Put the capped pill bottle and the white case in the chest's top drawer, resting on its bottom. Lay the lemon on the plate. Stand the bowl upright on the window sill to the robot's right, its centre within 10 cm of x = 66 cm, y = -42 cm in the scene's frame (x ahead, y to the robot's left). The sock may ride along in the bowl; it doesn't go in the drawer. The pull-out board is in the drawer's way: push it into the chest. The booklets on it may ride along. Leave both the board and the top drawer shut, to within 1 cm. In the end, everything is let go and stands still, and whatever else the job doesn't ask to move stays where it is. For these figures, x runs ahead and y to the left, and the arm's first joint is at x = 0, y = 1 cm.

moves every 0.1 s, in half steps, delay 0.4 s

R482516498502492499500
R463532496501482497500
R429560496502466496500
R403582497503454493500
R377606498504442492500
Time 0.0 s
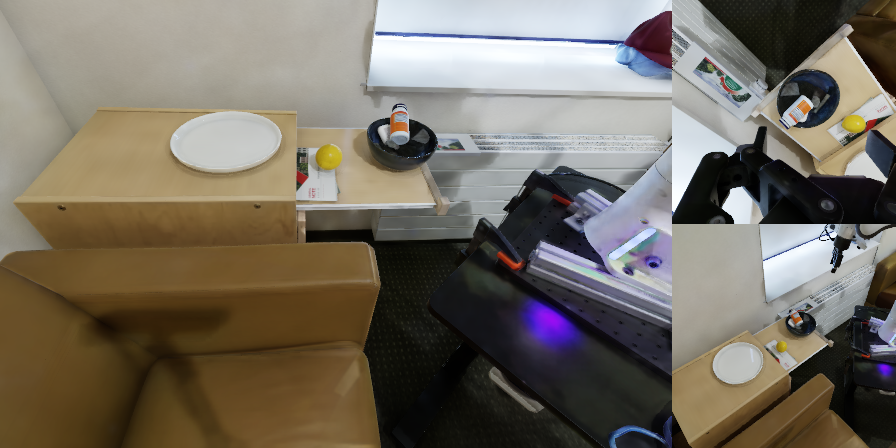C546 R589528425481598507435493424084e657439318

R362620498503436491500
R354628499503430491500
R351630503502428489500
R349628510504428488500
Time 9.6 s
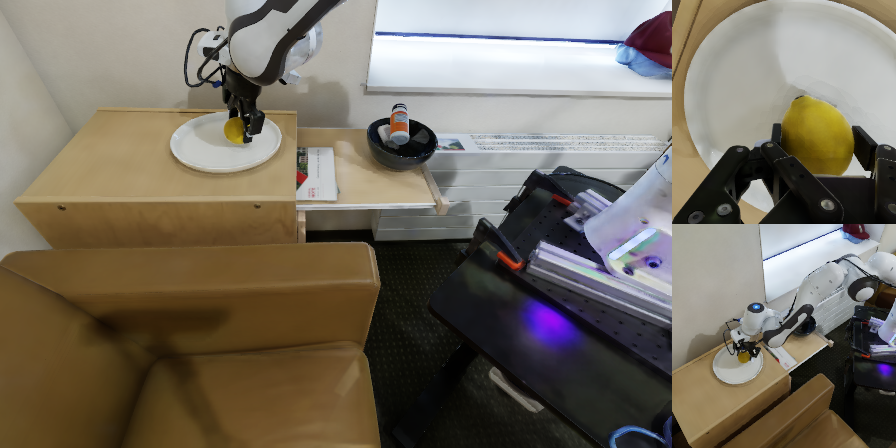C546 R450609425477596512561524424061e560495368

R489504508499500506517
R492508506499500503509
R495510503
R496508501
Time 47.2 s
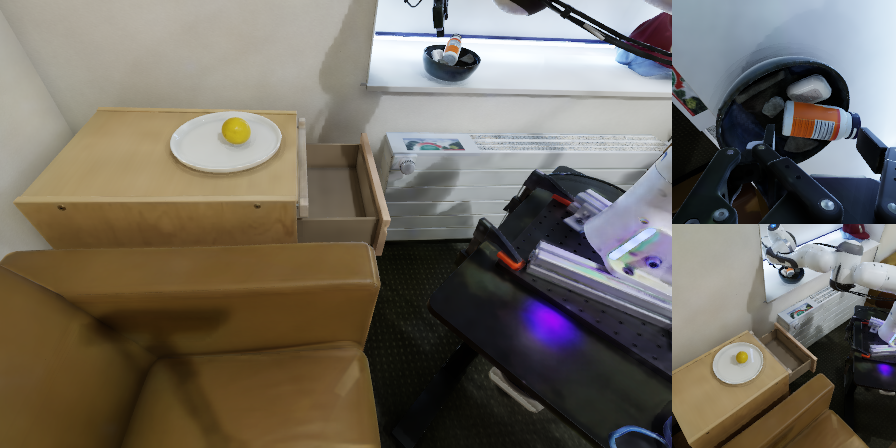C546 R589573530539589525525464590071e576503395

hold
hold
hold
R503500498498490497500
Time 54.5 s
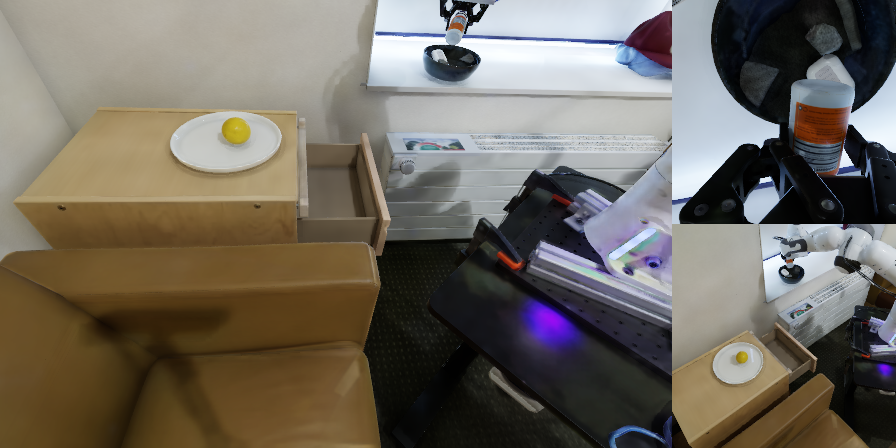C546 R603574537514591538406500535049e587486398

R503506505
R500502507
R497500509
R497500509
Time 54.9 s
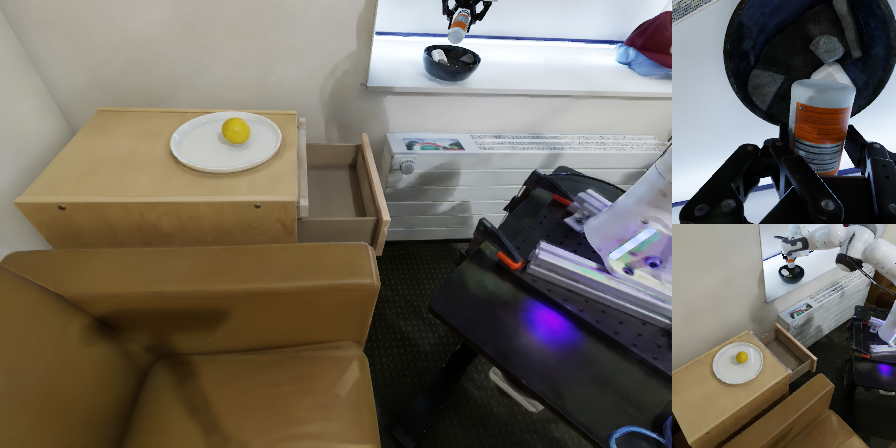C546 R604573534514592537407500536049e587483397

R497500509
R498500508
R498502508
R497502507
R499504506
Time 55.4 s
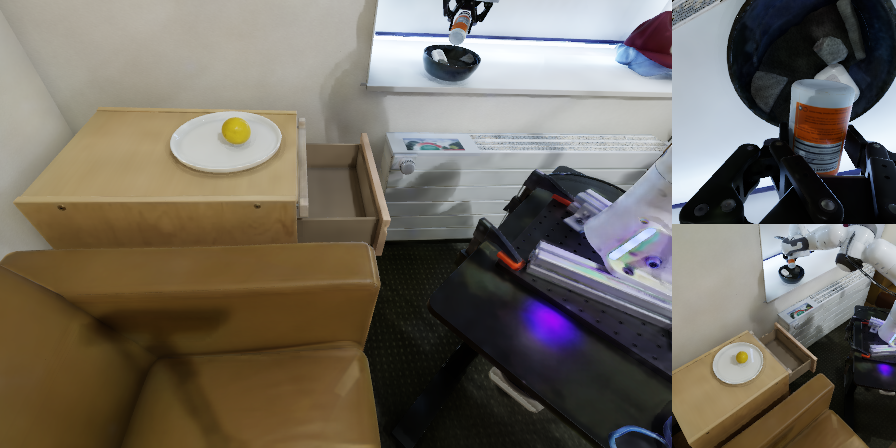C546 R604573533515592536407501536049e587483397

R499504506
R499504506
R501502504
R501502504e508496504
R502500503
hold
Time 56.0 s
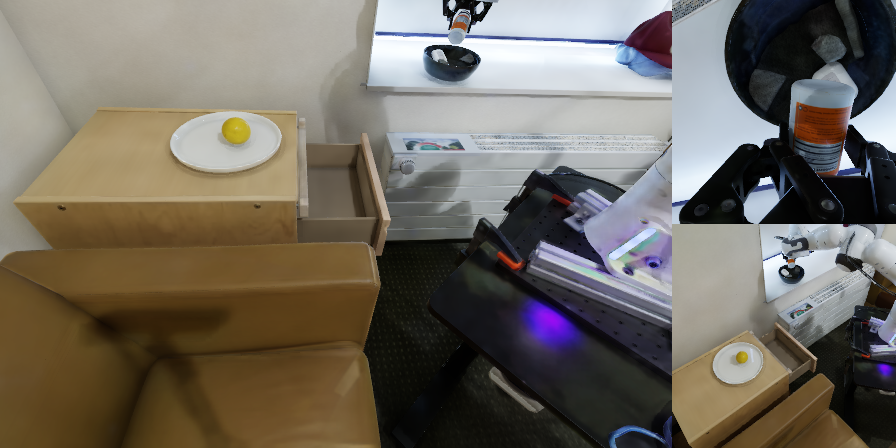C546 R604573534515592537407501536049e587483397

hold
R499496498
R498496497
R497496495
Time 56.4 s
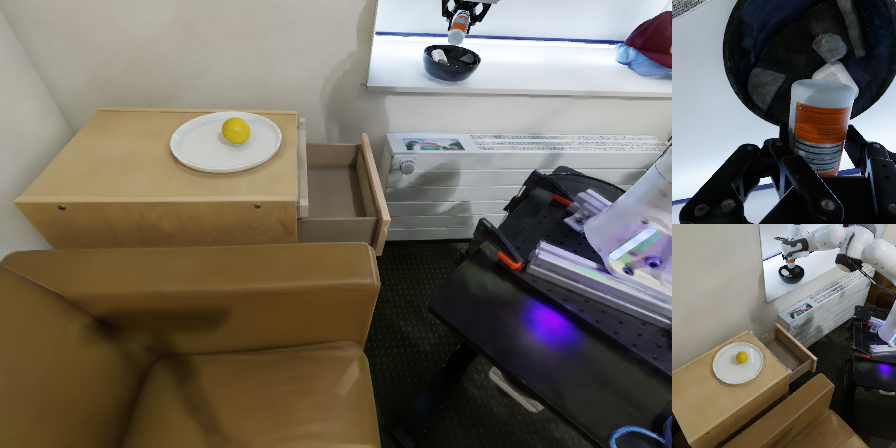C546 R604574535515591537406501535049e587483397

R497496495
R498496494
R501498494
R501500494
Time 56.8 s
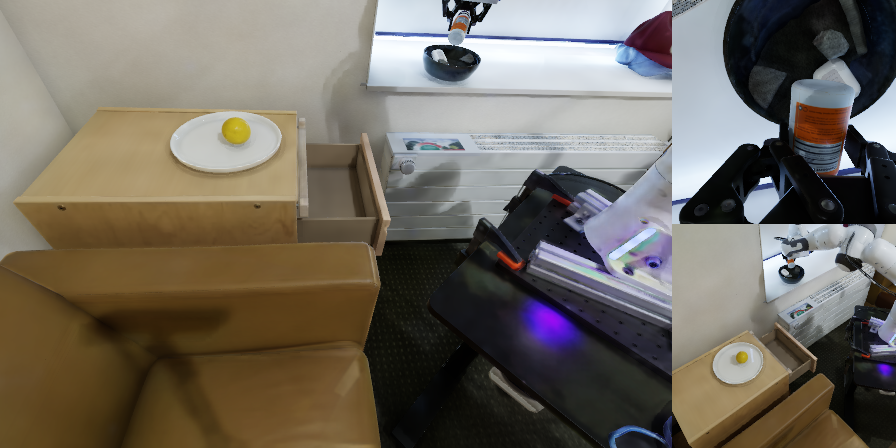C546 R604574535515591538407501536049e587483398

R503502493
R503504493
R503504493
R501502494
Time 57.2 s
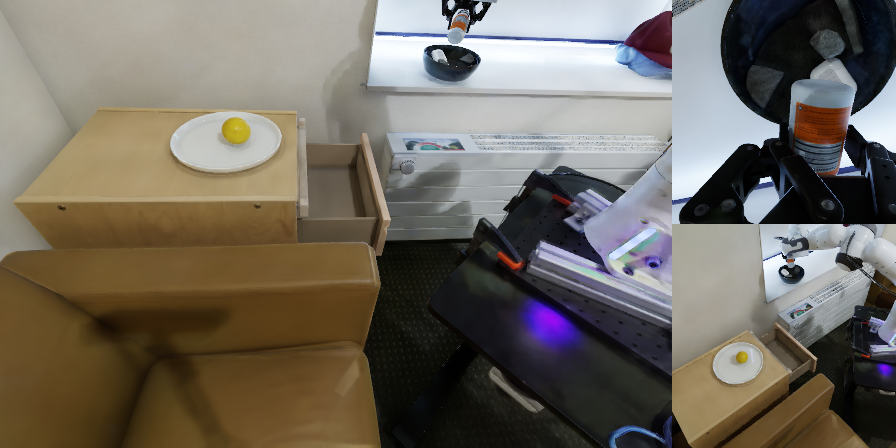C546 R603573535515591538407500536049e588483397

hold
hold
hold
hold
hold
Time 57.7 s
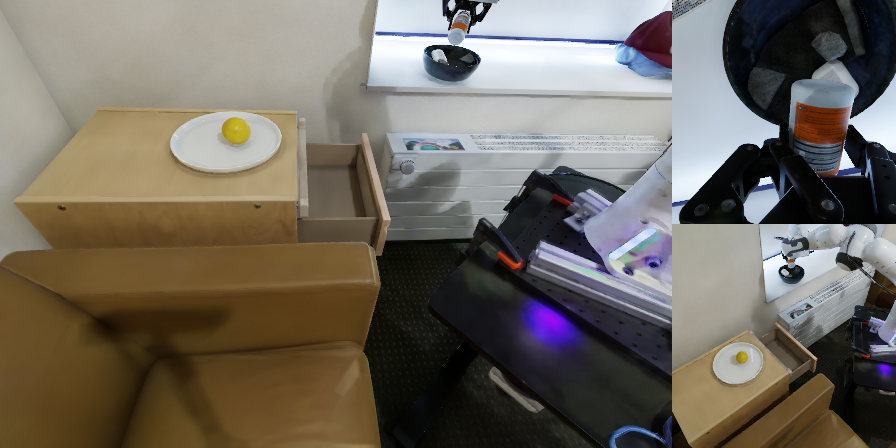C546 R604574535515592537407500536049e588483397

R487500482499490498490
R476500466498482497490
R451500429494466495490
R430498400493452493490
R411496369490438492490
R402494349487430492490
R400492335484426491490
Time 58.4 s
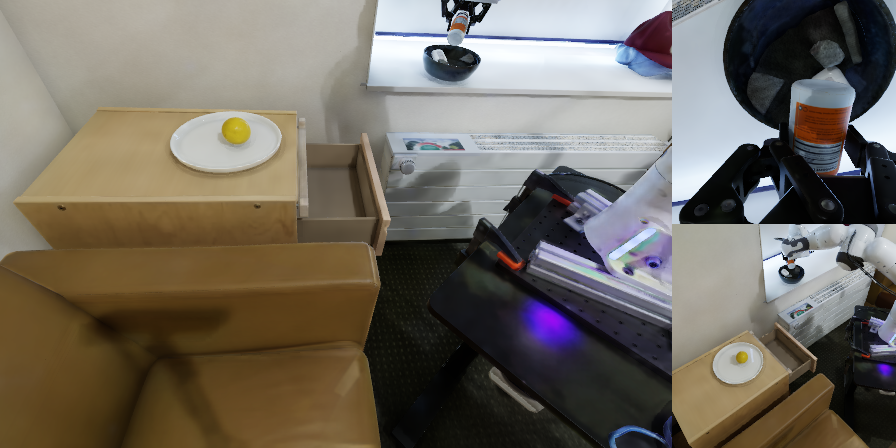C546 R602574532514592537405502532049e587480395

R405490332484426491490
R406490334485426493490e543396414
R410494339485426493490e550406421
R412502342487426492490
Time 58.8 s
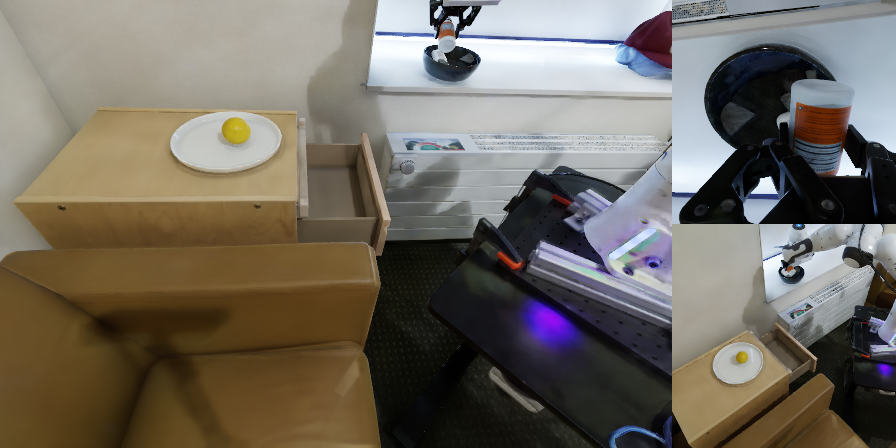C546 R588575516508593535400508503049e584471385

R414506348488426494490
R414518355488428494490
R413528361490430492490
R415540371490434492490
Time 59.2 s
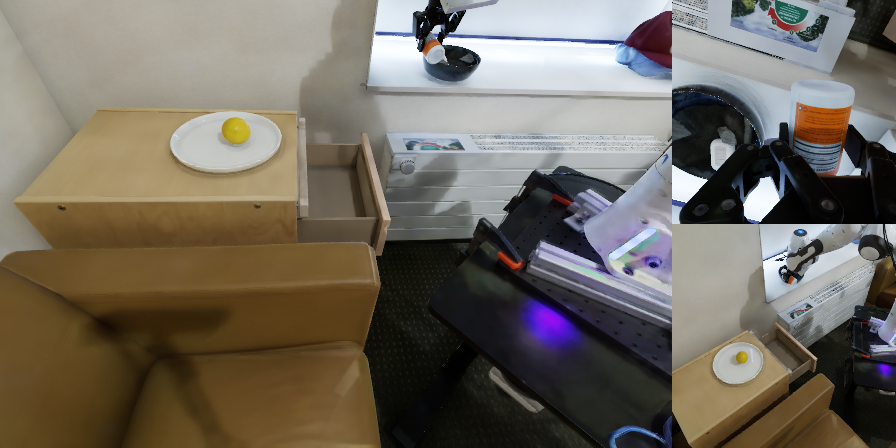C546 R570576491502596528407512465049e586458373

R416548378492436491490
R418558386492438491490
R417564392492438491490
R416568397492440491490
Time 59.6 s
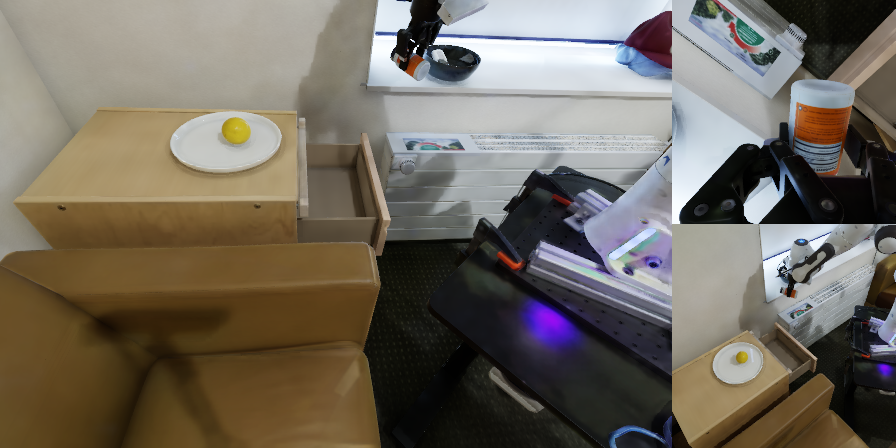C546 R554580466496598519427511432049e589451364

R415574403493440490490
R416580407493442490490e450540505
R413588410493442490490e442550508
R414606421494446492490
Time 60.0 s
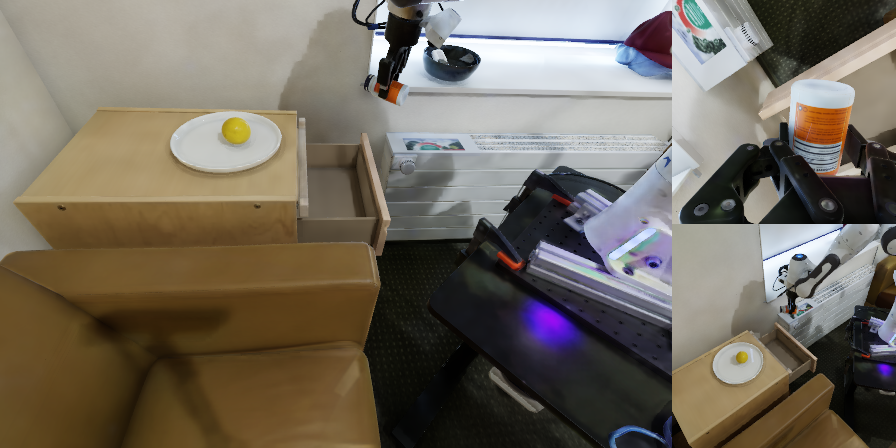C546 R538588444495599510454507411049e588451360

R417624436494450492490
R437656468495462493490
R454682493498474494490
R476700522499486496490
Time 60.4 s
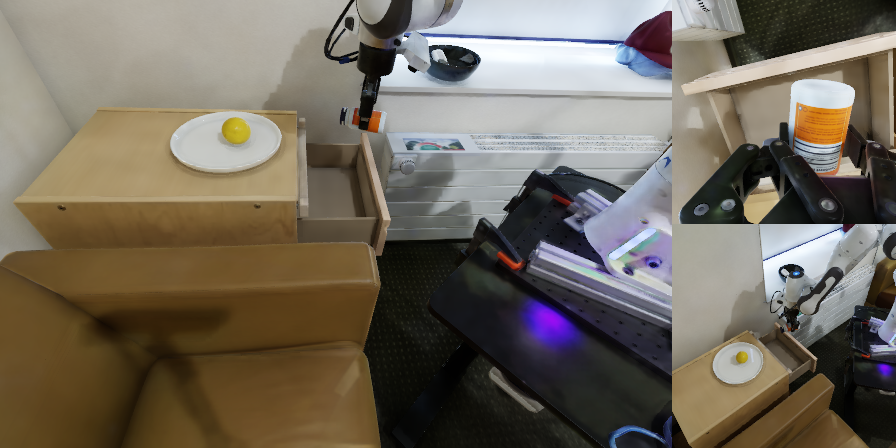C546 R524598422497600503485503401049e583454358

R487706538
R493690546
R493672546
R494640543501506502490
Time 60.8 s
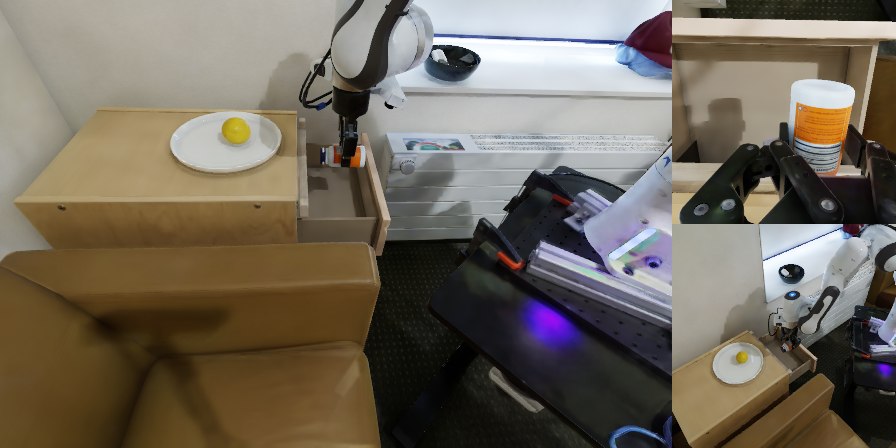C546 R514615409500600500507500400049e573464360

R493614539501506502490
R493590536499506503490
R495574535499506503490e490572531
R500564534499506503490
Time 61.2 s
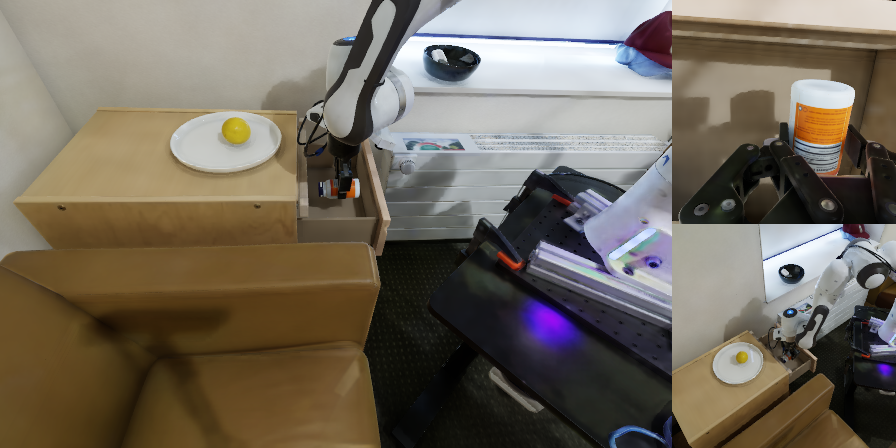C546 R514639409502600500511500401049e564481366

R503560537501506502490
R507550534
R508544533
R509536530503504501518
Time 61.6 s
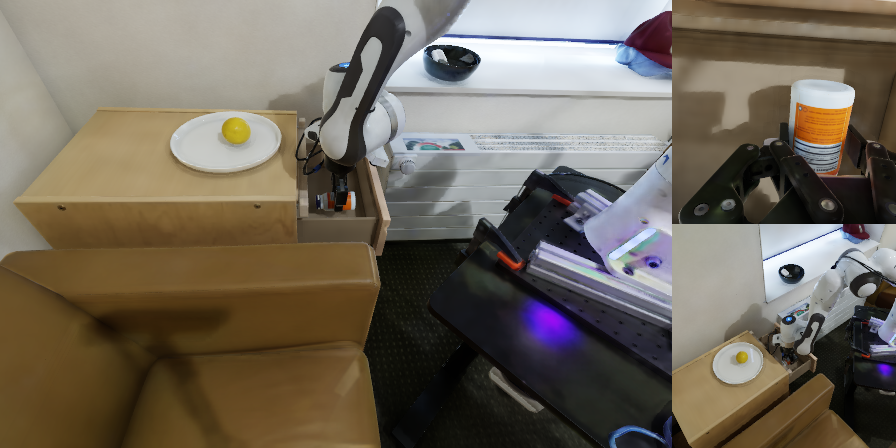C546 R512649410501600499510499401049e561490368

R509532530503504501518
R512532531503504501518
R513532530502504499513
R514530527500504500505
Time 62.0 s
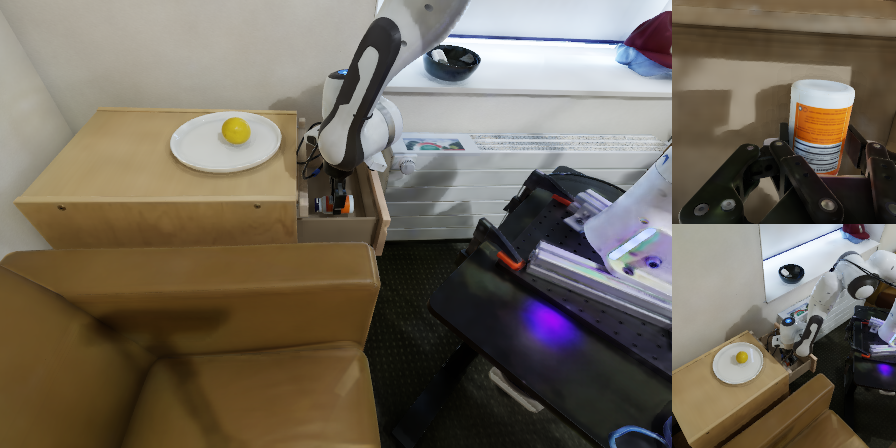C546 R512652410500600499510499400049e561493369

R510524522
R505514514
R498504504
R495496496
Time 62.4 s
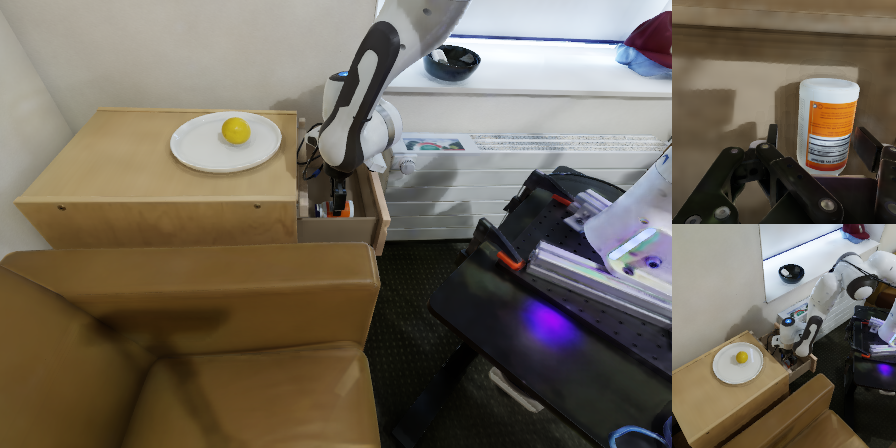C546 R512654412500600500509500400067e560495370

R495494493
R498494494
R500494493
R501494494
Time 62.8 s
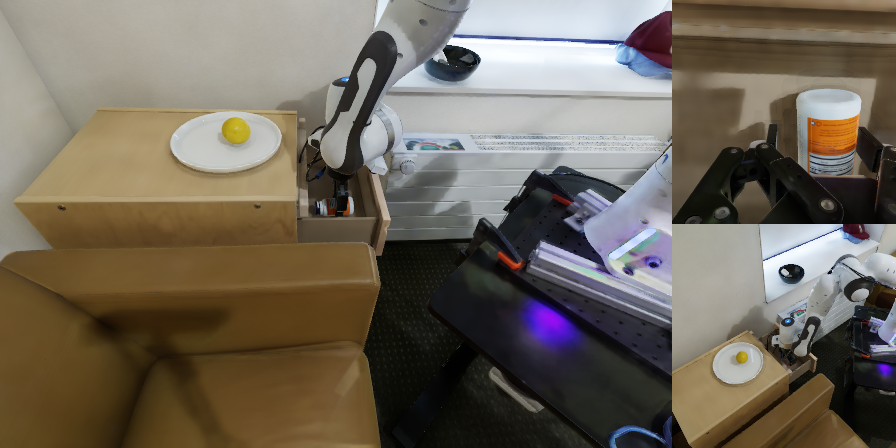C546 R513657415500600500508500400067e561498372

R502494496
R503494498
R504494499
R504494499
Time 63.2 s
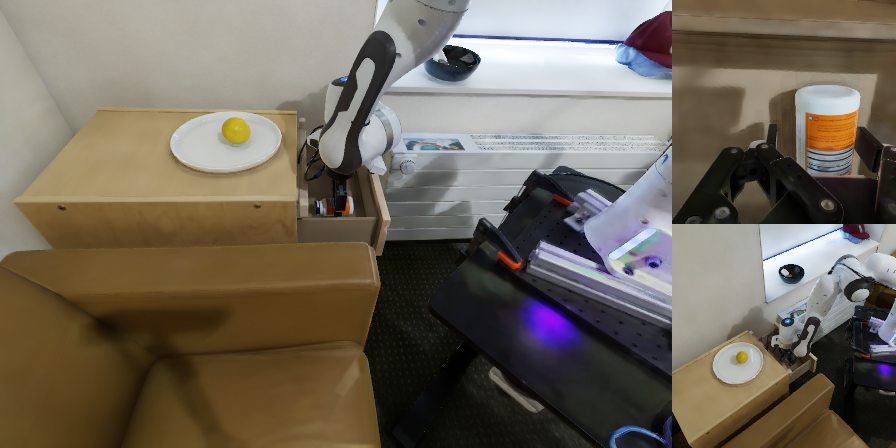C546 R513657414500600500508500400067e560498372

R504474499
R506454498
R508410497
R509372496
R515334494
R519310489
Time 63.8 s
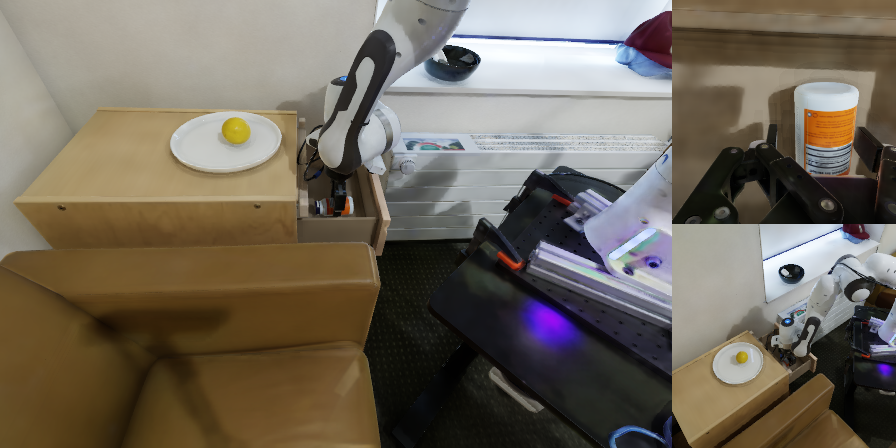C546 R512656414499600500508500400067e561497371

R536302502499504496500
R551304513501510497500
R582332545503518501500
R606358572504528502500
